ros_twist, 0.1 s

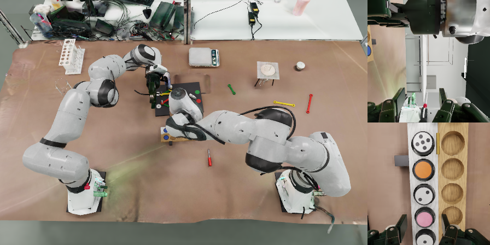R 302 59 31, 1 0 -100, -100 -6 -1, 56. L 374 195 171, -100 -3 -1, -1 0 100, 55. Camera -300 28 1286, 45 0 -89, 0 -100 0

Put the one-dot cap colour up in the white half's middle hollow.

right_twist: {linear: {x: 0.000, y: 0.073, z: 0.011}, angular: {x: 0.00, y: 0.00, z: 0.00}}
right_gripper: {position: 0.056}
left_twist: {linear: {x: 0.000, y: 0.000, z: 0.000}, angular: {x: 0.00, y: 0.00, z: 0.00}}
left_gripper: {position: 0.056}
